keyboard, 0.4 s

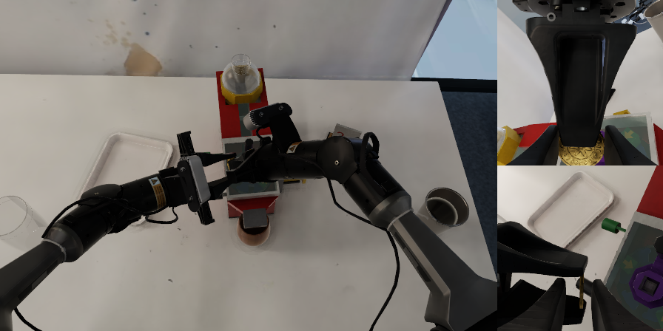R -8 586 345, -66 67 34, 71 41 57, 18. L -25 596 344, 83 25 49, 25 62 -74, 33. Camera 854, 1 86 50, 100 -1 0

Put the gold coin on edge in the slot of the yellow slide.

R> f1 x3 L> x5
